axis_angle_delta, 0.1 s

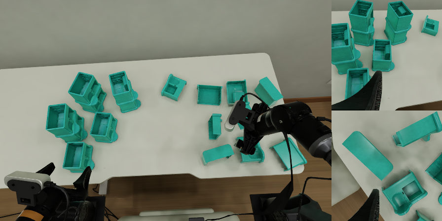R 228 -219 214, 16 15 -98, 88 -48 7, 100. L 101 285 302, 83 -16 -54, -12 -99 11, 100. Camera 25 8 852, 40 3 -91, -1 -100 -4

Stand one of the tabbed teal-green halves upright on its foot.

right position: 5.1 3.7 -3.8; rotation: -0.10 0.04 0.99 22.2
